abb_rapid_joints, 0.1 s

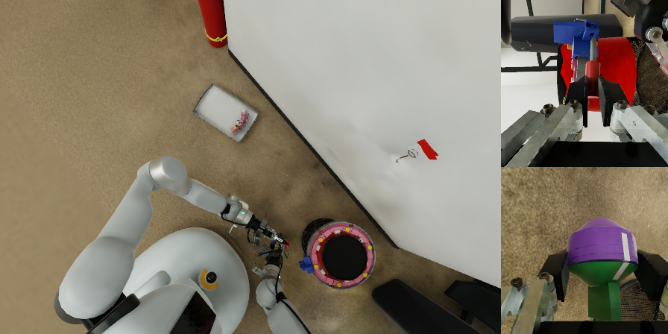R joints -12 47 -87 94 10 -33 20, 306 -125 71, 49 26 -83, 84 12 53, 58. L joints 14 -63 79 -69 45 2 -46, 330 -132 219, 31 -95 -8, -4 7 -100, 14. Camera 382 164 1267, 4 5 -100, 76 -65 0
T_ROB_R: MoveAbsJ [-11.7,47.1,-86.8,93.5,9.7,-32.7,20.3], vmax, fine, tool0;
T_ROB_R: g_MoveTo 58.0;
T_ROB_L: MoveAbsJ [13.9,-63.2,79.5,-69.2,45.3,1.5,-46.1], vmax, fine, tool0;
T_ROB_L: g_MoveTo 14.1;

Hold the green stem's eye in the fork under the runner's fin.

T_ROB_R: MoveAbsJ [-9.8,47.5,-90.9,93.8,3.9,-36.6,19.8], vmax, fine, tool0;
T_ROB_R: g_MoveTo 45.1;
T_ROB_L: MoveAbsJ [16.1,-66.4,77.2,-66.6,45.2,0.7,-46.5], vmax, fine, tool0;
T_ROB_L: g_MoveTo 0.0;
